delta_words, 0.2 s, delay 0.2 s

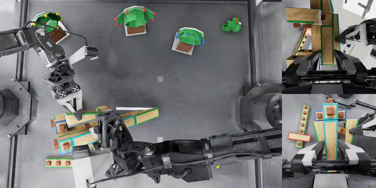R -120 527 -64, -67 74 10, -13 -26 96, 31. L -165 531 -6, 34 36 -87, 47 -87 -17, 31. Camera 712, 1 100 9, 100 -1 0

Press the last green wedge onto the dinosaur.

R right 0 tipaway 0 close 31 L right 3 up 6 near 6 tipaway 1 tipright 2 close 31
